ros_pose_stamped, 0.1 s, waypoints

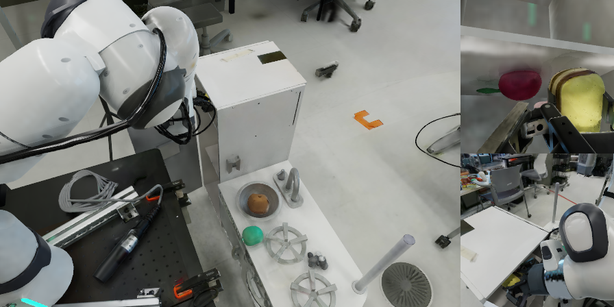R 537 461 266, 72 31 -61, -39 92 0, 44. Camera 312 -354 1029, 21 58 -78, 94 -34 0
pose: {position: {x: 0.5372, y: 0.4611, z: 0.2662}, orientation: {x: -0.180, y: 0.880, z: 0.090, w: 0.430}}
gripper: {position: 0.0436}

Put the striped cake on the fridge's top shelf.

pose: {position: {x: 0.5502, y: 0.4703, z: 0.2527}, orientation: {x: -0.191, y: 0.880, z: 0.092, w: 0.424}}
gripper: {position: 0.0041}
